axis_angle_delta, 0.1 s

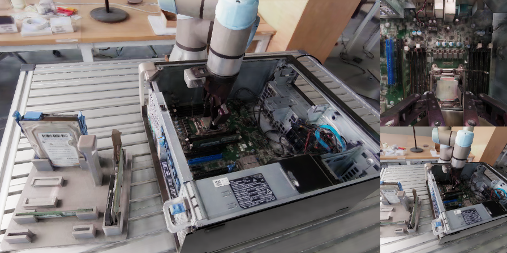R 336 -50 45, -1 0 -100, -100 1 1, 42. Camera 740 -303 492, -63 30 -72, 31 94 12

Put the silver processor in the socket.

position: 0.0 0.0 0.0; rotation: -0.52 -0.85 0.00 0.1; gripper: 3.3
